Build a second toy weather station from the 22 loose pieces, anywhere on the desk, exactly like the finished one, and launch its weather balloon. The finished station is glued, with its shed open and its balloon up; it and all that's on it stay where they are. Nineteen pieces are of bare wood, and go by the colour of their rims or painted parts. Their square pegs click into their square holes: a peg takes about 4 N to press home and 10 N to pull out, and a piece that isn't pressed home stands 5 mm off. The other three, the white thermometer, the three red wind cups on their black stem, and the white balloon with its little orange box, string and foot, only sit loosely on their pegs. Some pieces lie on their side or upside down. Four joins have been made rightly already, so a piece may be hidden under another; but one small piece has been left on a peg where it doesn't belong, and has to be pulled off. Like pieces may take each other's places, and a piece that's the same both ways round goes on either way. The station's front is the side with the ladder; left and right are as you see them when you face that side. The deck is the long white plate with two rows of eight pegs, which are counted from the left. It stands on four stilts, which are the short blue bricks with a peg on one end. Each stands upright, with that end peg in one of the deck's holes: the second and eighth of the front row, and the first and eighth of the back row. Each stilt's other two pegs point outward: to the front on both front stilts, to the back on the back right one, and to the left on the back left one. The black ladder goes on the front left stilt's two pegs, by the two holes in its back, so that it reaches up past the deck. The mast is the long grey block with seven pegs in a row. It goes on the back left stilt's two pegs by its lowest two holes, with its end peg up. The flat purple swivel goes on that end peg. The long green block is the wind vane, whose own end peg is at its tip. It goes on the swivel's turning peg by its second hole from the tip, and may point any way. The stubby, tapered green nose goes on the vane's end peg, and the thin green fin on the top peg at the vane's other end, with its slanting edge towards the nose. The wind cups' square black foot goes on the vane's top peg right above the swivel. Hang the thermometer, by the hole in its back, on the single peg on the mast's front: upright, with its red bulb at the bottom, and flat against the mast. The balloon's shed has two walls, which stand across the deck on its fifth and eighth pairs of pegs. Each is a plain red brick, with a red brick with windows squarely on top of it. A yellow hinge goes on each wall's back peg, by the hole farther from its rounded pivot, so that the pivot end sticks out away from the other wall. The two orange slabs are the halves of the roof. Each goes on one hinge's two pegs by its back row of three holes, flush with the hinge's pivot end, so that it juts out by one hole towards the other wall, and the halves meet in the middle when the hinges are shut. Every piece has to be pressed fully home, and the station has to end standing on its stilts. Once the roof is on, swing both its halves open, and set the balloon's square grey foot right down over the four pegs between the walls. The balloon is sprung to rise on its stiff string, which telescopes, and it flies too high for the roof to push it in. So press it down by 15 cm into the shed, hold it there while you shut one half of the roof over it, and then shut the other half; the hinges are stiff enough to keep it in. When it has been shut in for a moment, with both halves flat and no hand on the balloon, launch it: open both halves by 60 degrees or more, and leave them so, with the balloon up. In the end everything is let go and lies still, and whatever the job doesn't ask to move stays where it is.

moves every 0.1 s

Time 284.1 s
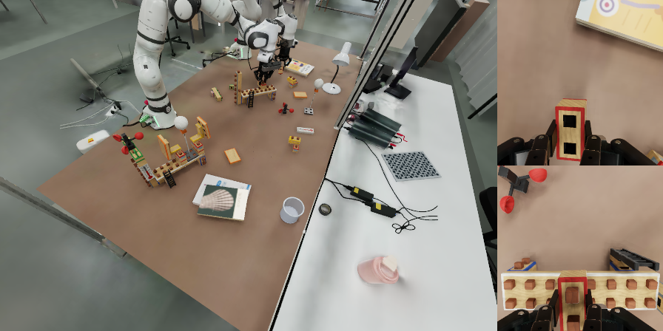C554 R527683554497600500410497457032e425569511 L571702640499600500597500474033e502557691

R499519520499504498490
R504517508
R509514502
R511509501
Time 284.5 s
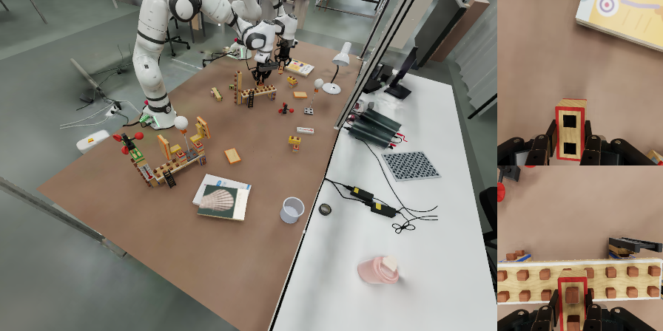C554 R524686557497600500409497459032e425570513 L571702640499600500597500474033e502557691

R511506501
R511505501
R511505501
R511505501
R511505501
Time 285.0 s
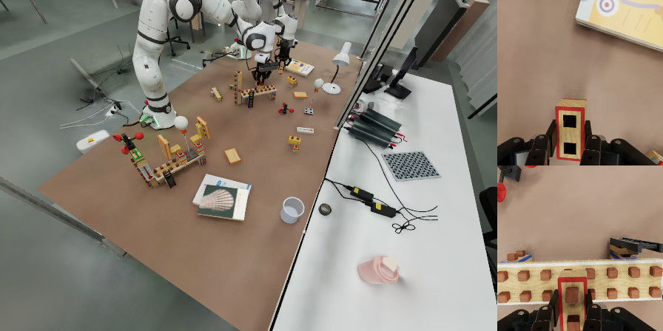C554 R525686557497600500409498459032e425570513 L571702640499600500597500474033e502557691

R510505501
R508504501
R506502501
R505500502
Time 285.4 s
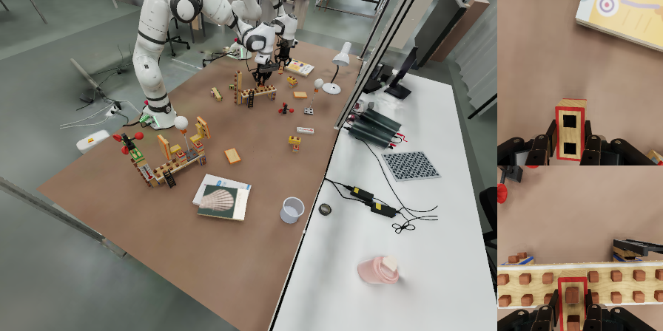C554 R526688557498600500409498459032e426571513 L571702640499600500597500474033e502557691

R505498502
R505498502
R505498502
R505499502
R505499501
R504499501
R503500501
R503500501
R503500501
R503500501
R503500501
R503500501
